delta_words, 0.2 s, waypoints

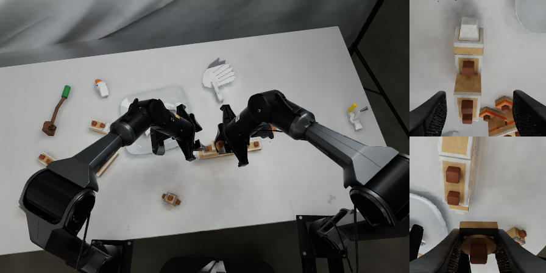R 10 692 274, -42 91 -3, 25 8 -96, 31. L -57 729 310, 46 88 8, -19 1 98, 56. Camera 840, -5 92 40, 100 6 0

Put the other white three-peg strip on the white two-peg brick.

R left 20 near 30 tipaway 3 ccw 5 tipleft 3 close 31 L left 40 away 10 ccw 4 tipleft 1
